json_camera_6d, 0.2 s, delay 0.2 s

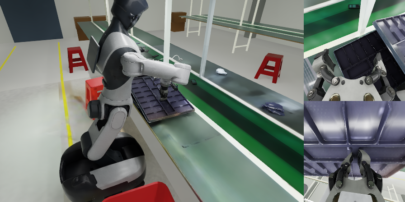R 87 -15 1511, -9 75 65, 40 63 -67, 14. L -68 -384 1883, 82 48 31, 2 52 -85, 121. Camera 856, 0 -86 -52
{"right": {"position": [0.087, -0.015, 1.511], "rotation": [0.914, -0.199, 0.352, 0.395, 0.626, -0.672], "gripper": 0.014}, "left": {"position": [-0.068, -0.384, 1.883], "rotation": [0.568, -0.708, -0.419, 0.021, 0.521, -0.853], "gripper": 0.121}}

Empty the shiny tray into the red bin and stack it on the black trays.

{"right": {"position": [0.050, -0.063, 1.607], "rotation": [0.880, -0.247, 0.406, 0.473, 0.535, -0.700], "gripper": 0.000}, "left": {"position": [-0.068, -0.384, 1.883], "rotation": [0.568, -0.708, -0.419, 0.021, 0.521, -0.853], "gripper": 0.121}}
